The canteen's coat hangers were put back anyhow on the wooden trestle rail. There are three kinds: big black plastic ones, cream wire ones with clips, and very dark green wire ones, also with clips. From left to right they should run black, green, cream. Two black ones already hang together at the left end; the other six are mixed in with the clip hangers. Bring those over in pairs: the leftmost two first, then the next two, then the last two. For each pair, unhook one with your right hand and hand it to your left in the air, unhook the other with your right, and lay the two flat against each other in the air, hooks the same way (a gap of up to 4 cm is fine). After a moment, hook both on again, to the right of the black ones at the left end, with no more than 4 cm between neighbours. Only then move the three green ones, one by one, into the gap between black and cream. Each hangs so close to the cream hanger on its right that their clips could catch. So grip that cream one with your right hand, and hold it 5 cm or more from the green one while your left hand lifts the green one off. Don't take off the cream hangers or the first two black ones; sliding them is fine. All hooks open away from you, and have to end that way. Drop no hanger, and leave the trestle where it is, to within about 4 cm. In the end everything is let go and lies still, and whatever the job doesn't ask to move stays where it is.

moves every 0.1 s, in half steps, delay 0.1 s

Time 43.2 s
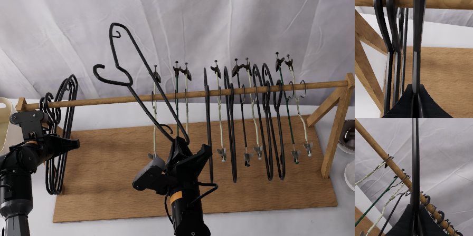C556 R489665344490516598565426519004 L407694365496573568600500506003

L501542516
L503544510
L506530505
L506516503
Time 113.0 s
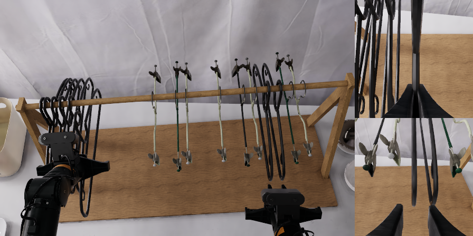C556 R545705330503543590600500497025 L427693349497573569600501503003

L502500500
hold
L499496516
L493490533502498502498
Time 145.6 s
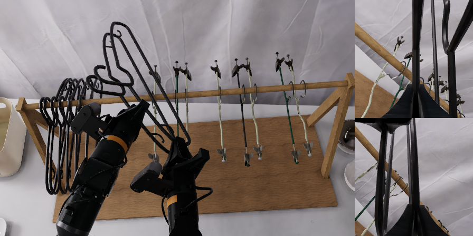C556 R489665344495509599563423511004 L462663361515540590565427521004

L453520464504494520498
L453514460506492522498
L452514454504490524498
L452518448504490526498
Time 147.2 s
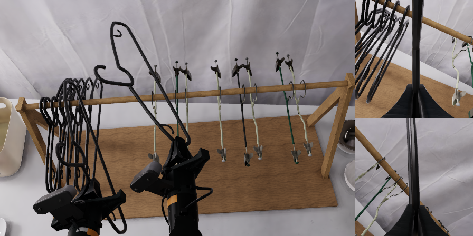C556 R489665344495509599563423511004 L441676323491537592593469521004

L482546449494512527498
L482552455492514527498
L484562471488514529498
L485568485486512527498
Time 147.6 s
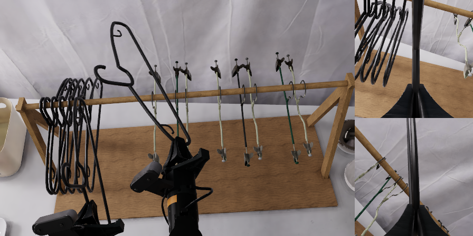C556 R489665344495509599563423511004 L439684313496539592598482512004

L488564505484506523498
L496560518483504517498
L501548534483502513498
L504542544481502512498
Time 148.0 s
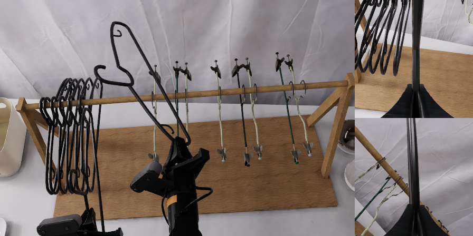C556 R489665344495509599563423511004 L437691314494544589599492511004

L505532558479502510498
L504520568480502506498
L502508578480502504498
L501502582480502502498
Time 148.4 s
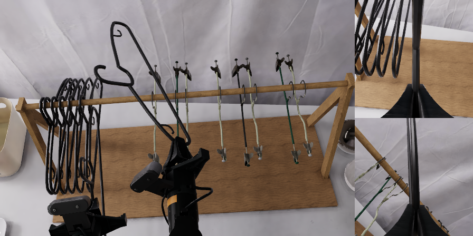C556 R489665344495509599563423511004 L437696325491555583599499511004

L499496586478504502498
L499494580478506500498
L499496558484506499498
L496496548488506499498
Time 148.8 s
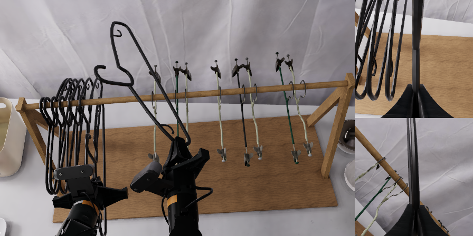C556 R489665344495509599563423511004 L437695336492563577600502509004

L494498543488504497498
L491498541486504499498
L493500535488502499498
L494504525490502499498
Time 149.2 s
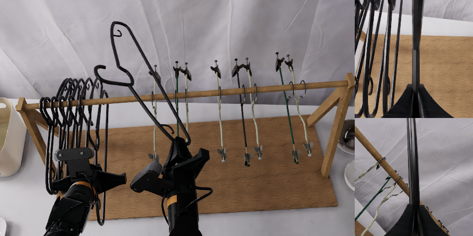C556 R489665344495509599563423511004 L436694343495568573600502506004

L494504521492500499498
L494504519492500497498
L494504519492502497498
L494504519494502497498
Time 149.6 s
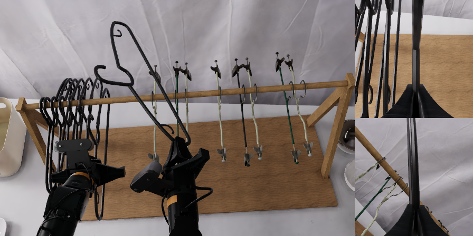C556 R489665344495509599563423511004 L436693346496570571600501504004

L494504521494502497498
L495504516494500499498
L495504512
L497506506
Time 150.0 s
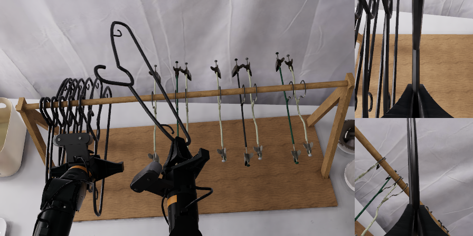C556 R489665344495509599563423511004 L435693349498572570600501503003

L496506504
L496506504
L496506504
L496504504
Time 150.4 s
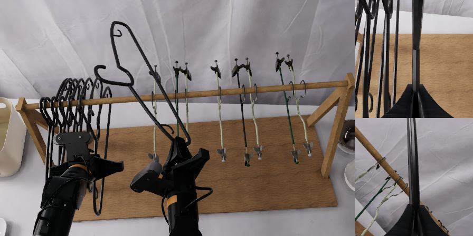C556 R489665344495509599563423511004 L435693349498572569600501503003

L498502502
hold
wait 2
L495494516500500498498
L493488533498498498498
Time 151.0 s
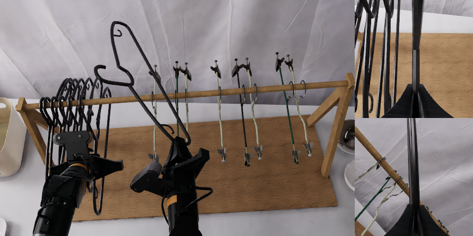C556 R489665344495509599563423511004 L435693350498573568600500504003

L488488545
L488492549498498498498
L486496551
L488498553
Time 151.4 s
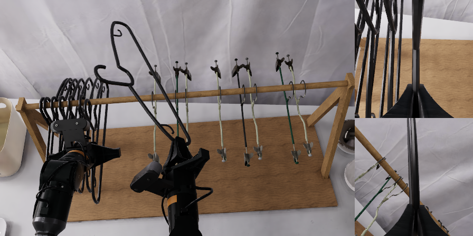C556 R489665344495509599563423511004 L433692357497574568600499505003

L488506551
L490514549
L493530537
L496540526
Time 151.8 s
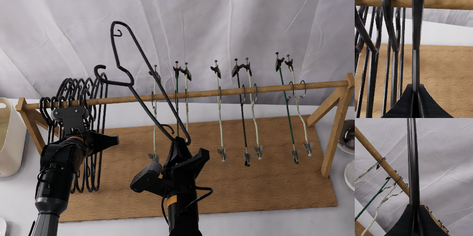C556 R489665344495509599563423511004 L431694365497575567600499505003

L499542516
L501546510
L500532504
L500516504
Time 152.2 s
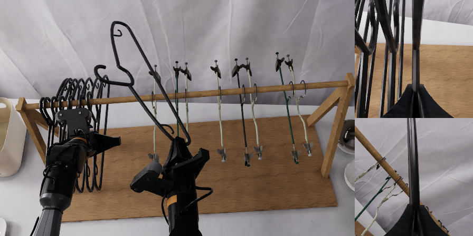C556 R489665344495509599563423511004 L431700368498574567600499505003

L500506502502500500514
L500502502502500500514
L500504500502500500510
L500504500
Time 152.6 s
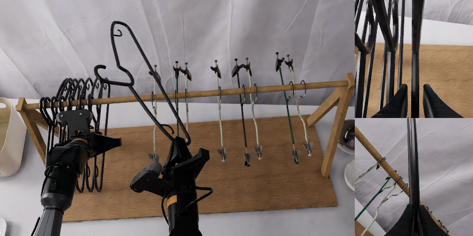C556 R489665344495509599563423511004 L431701368498574567600499505016

L500504498
hold
L502486482
L503470464
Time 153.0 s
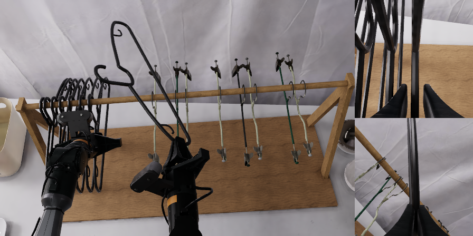C556 R489665344495509599563423511004 L431702368498574567600499505016

L503454438
L505446417
L504434409504492496521
L505426411509486489521
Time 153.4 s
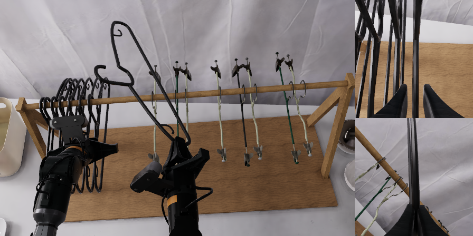C556 R489665344495509599563423511004 L430694359498572569600498505020

L502424428517478483511
L499426444520472478500
L501432460522470476500
L501436470522470474500
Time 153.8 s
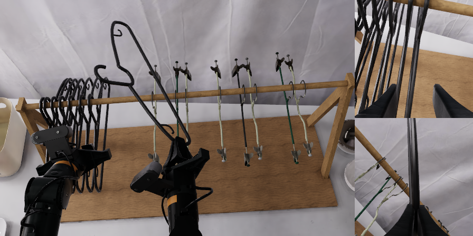C556 R489665344495509599563423511004 L430679348495564577597485519036

L504438478524474472500
L504436482526474472500
L509432485530478471500
L513430489534478471500
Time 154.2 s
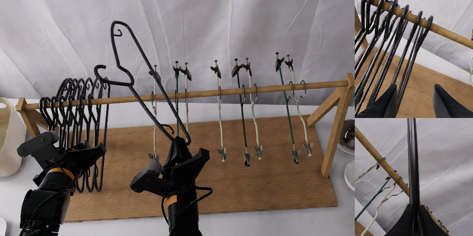C556 R489665344495509599563423511004 L431670344493555584589467530036

L521430490536482469500
L527434492536486469500
L538442493536492471500
L548448494536496473500
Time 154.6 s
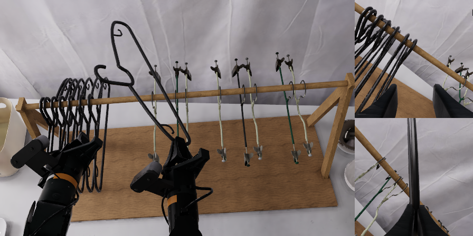C556 R489665344495509599563423511004 L435659343493539592579446529036

L564458495534504477500
L572466496533510481500
L552478498523508490500
L548488496518510495500
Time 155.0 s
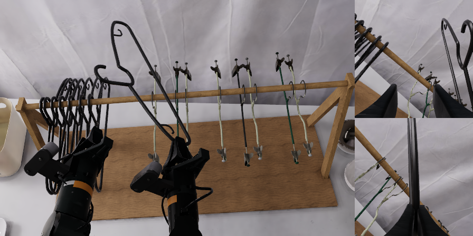C556 R489665344495509599563423511004 L445655343499525597573434518036

L544494496514510499500
L546496494514510501500
L540496497512508501500
L526496496508506501500
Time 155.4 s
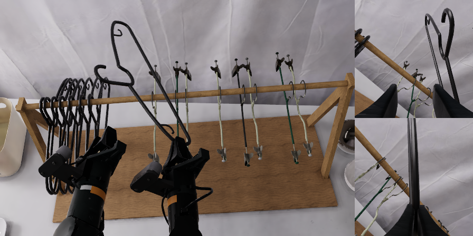C556 R489665344495509599563423511004 L452655342504518598572431509036

L520498496506506501500
L520500496504506504500
L522500496506506503500
L522498496506504501500
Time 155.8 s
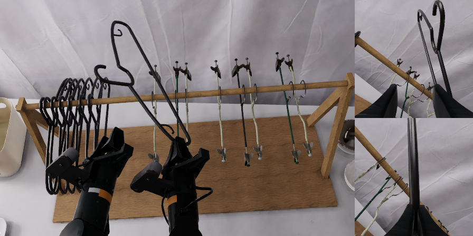C556 R489665344495509599563423511004 L455655342508515599572431505036

L520500496506504501500
L520500496504504502500
L514500497
L510498499
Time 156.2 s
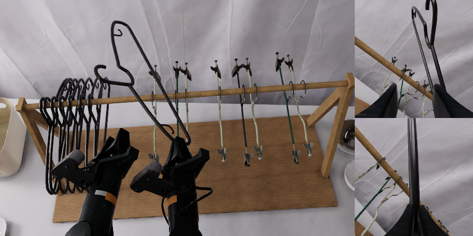C556 R489665344495509599563423511004 L458655342510512599572430502036

L504500500
hold
hold
hold
hold
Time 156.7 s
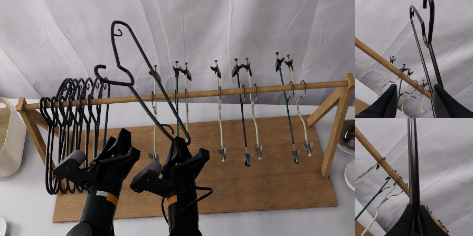C556 R489665344495509599563423511004 L459655341511512599572431501036

hold
hold
hold
hold
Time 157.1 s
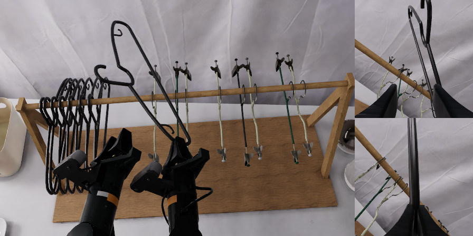C556 R489665344495509599563423511004 L459654341511511599572431500036

L499496510496496498500
L498490520490494495500
L502480528483494491500
L507474532479496488500
L515478533475500488500
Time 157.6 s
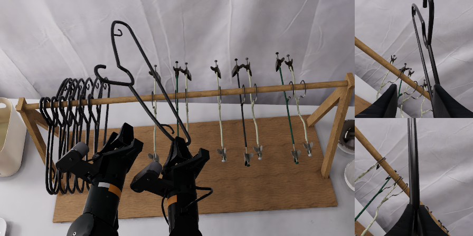C556 R489665344495509599563423511004 L460653344509517598571429506036

L523484534473504488500
L535490537475510490500
L544492541477514490500
L533494529485512493500
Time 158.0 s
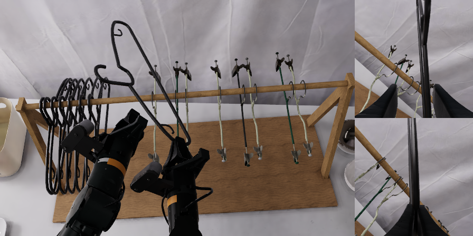C556 R489665344495509599563423511004 L466651352513532594566427516036

L521500530492508497500
L511502533
L507500538
L507498534502504498500
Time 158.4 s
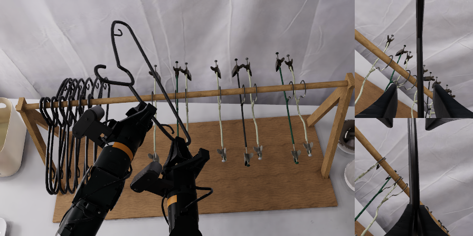C556 R489665344495509599563423511004 L469654357516538591566428518036

L506492526504504496500
L506486522506504496500
L506484520506502496500
L504484520508502495500
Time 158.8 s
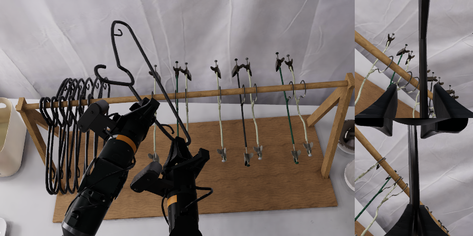C556 R489665344495509599563423511004 L470656360517539591566428519036

L504486520506502498500
L504486520506502498500
L503486516506502498500
L501484510506502496481
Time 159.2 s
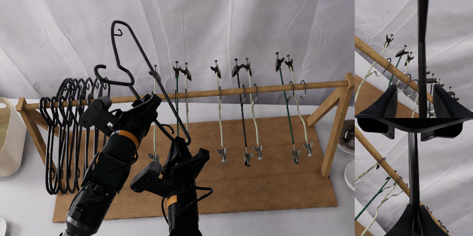C556 R489665344495509599563423511004 L470657363517539591567428519036

L499482506508502495481
L498480504508502495490
L500482502506502498500
L498484502
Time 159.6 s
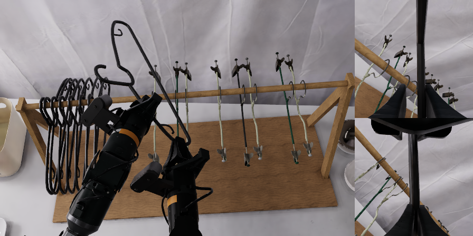C556 R489665344495509599563423511004 L471656364517538591566427518018

L498484502
L498484502504502498483
L500488500504502498483
L500492500502500498494
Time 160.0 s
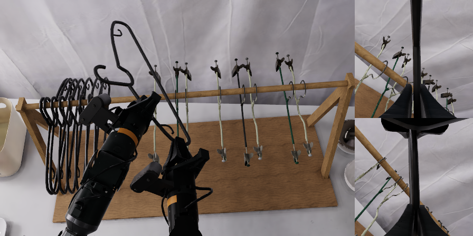C556 R489665343494509599563423511004 L471655364518537591566427517005

L498496500
hold
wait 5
R500500500498500500523
R500500500498500500523
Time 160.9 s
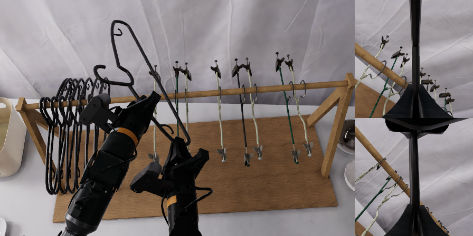C556 R489664343494509599563423511007 L471655364518537591565426517003

R500500500500500500516
hold
hold
hold
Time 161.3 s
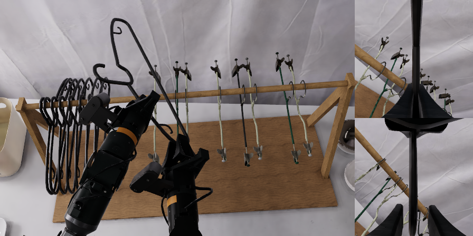C556 R489664343494509599563423511025 L470654364518536592565426516003

hold
R500500476
R500498454
R518500446496500502500
R532500451496500504500
R553504488491500509500 L493506489500500506498
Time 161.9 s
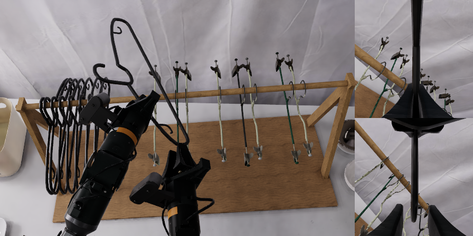C556 R490664337493510599564424513025 L470654364518536592565426516003

R568510520487502513500 L484510475501498510498
R576514544483500515500 L477514466499498514498
R553516538487498511500 L484508471501500510498
R551516538487498513500 L477514464499500514498
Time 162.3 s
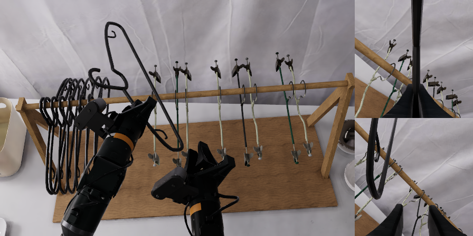C556 R501664339494516599569429516025 L467656361514537592568429518003

R555516540485498515500 L470522452500498520498
R566518549483500517500 L463528441500498524498
R551514536487500513500 L470522452500498520498
R551514534487500515500 L468528451500498520498
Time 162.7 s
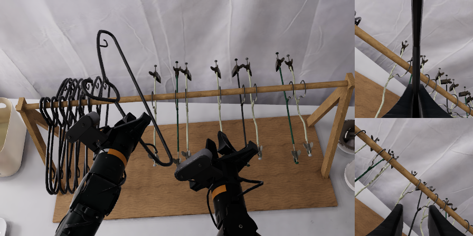C556 R511665345493523597576438520025 L462659354510538592575436518003

R555516538487500517500 L463538445498496524498
R568518545486502521500 L456546435498496528498
R553516534489502517500 L466534451498496522498
R553516532491502517500 L468536452498496522498
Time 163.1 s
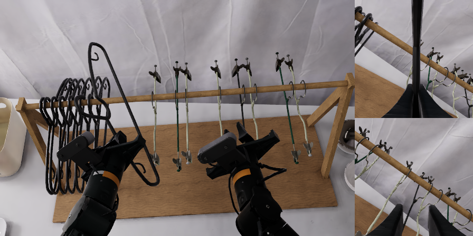C556 R521667351492529595582448522025 L456664346504538592582446519003

R557518535492502519500 L470540448498498524498
R570520542490504523500 L467550443498498528498
R553516532491502517500 L472538456498496520498
R553518532494504519500 L477534460500498518498
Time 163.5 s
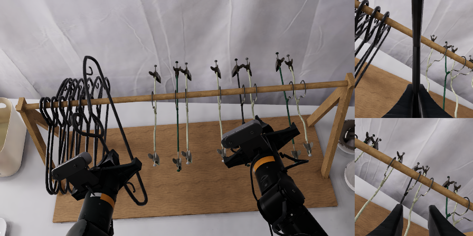C556 R533670357493534594589460522025 L451670337498538593589459519003

R557520533494504521500 L476534458500498520498
R570522540492506525500 L476540450500500522498
R553520534494504519500 L479532462500498518498
R551524534496506518500 L481530463499500516498
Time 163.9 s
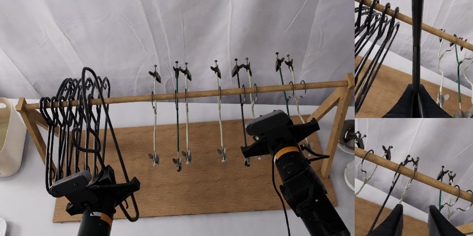C556 R542672361492536593593470520025 L449674331496537593593467518003

R555528540496508520500 L483532459499500516498
R570530544496510522500 L480536453501502518498
R553528536495506516500 L481528465501500514498
R555528536498506518500 L479530466501502516498
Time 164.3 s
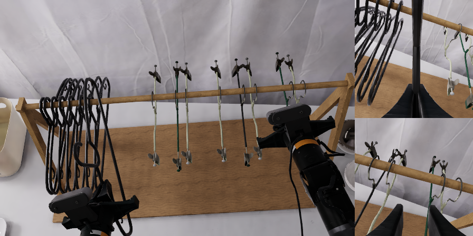C556 R553676366493539592597483515025 L447679324495535593596475515003

R561528537498508520500 L481534459500504518498
R570528540498510522500 L478538456500504518498
R567530539498512522500 L472548458496504520498
R563526537500510522500 L469558460494504521498
